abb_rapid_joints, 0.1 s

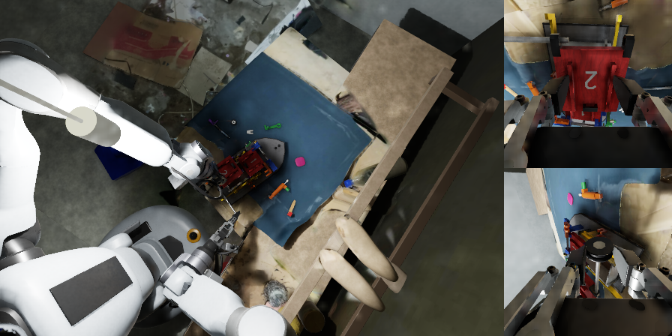R joints 32 77 -122 128 -99 34 -80, 390 -46 133, 77 23 -59, -59 -8 -80, 34. L joints -56 -66 118 -109 10 -11 29, 435 111 127, 16 -12 -98, 0 99 -12, 55. Camera 463 -40 1087, 8 11 -99, 81 -59 0
T_ROB_R: MoveAbsJ [31.6,77.0,-122.5,128.3,-98.6,34.2,-80.4], vmax, fine, tool0;
T_ROB_R: g_MoveTo 34.2;
T_ROB_L: MoveAbsJ [-56.3,-66.3,118.1,-109.2,9.9,-11.2,28.6], vmax, fine, tool0;
T_ROB_L: g_MoveTo 54.9;

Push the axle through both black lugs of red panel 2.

T_ROB_R: MoveAbsJ [31.0,77.8,-121.4,127.7,-97.5,34.8,-80.7], vmax, fine, tool0;
T_ROB_R: g_MoveTo 0.0;
T_ROB_L: g_MoveTo 13.8;
